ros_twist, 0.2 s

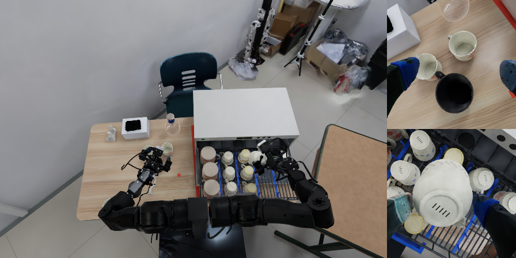R 243 -292 294, 52 22 -82, 48 -87 7, 65. L 353 182 187, 79 -22 -57, -41 -88 -24, 91. Camera -129 16 1263, 50 -2 -87, -7 -100 -2

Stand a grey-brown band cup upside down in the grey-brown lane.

right_twist: {linear: {x: -0.002, y: -0.103, z: -0.053}, angular: {x: -0.13, y: 0.42, z: -0.45}}
right_gripper: {position: 0.024}
left_twist: {linear: {x: 0.081, y: 0.107, z: -0.072}, angular: {x: -0.14, y: 0.71, z: 1.15}}
left_gripper: {position: 0.091}
